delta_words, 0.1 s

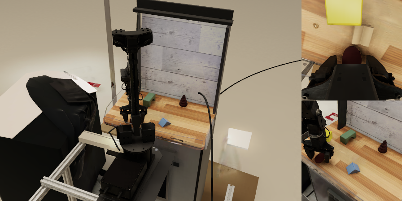R -59 702 866, 0 100 1, 100 0 1, 50. Camera 723, 0 58 81, 100 0 0

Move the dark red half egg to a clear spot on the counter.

R down 5 near 2 tipaway 0 close 1
